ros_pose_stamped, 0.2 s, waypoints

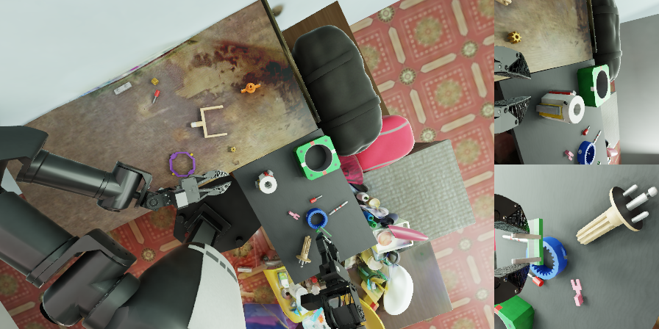R 344 -279 87, 40 23 -89, 2 97 25, 39. L 273 140 97, 69 -54 -48, -61 -79 1, 23. Camera 416 173 819, -8 -7 -99, 66 -75 0
right_pose: {position: {x: 0.3443, y: -0.2795, z: 0.0867}, orientation: {x: 0.036, y: 0.971, z: 0.124, w: 0.200}}
right_gripper: {position: 0.0392}
left_pose: {position: {x: 0.2725, y: 0.1396, z: 0.0973}, orientation: {x: 0.816, y: -0.275, z: 0.480, w: 0.166}}
left_gripper: {position: 0.0234}

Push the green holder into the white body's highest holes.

right_pose: {position: {x: 0.3453, y: -0.2262, z: 0.0970}, orientation: {x: -0.031, y: 0.958, z: 0.242, w: 0.151}}
right_gripper: {position: 0.0000}
left_pose: {position: {x: 0.2725, y: 0.1395, z: 0.0972}, orientation: {x: 0.816, y: -0.275, z: 0.480, w: 0.165}}
left_gripper: {position: 0.0227}
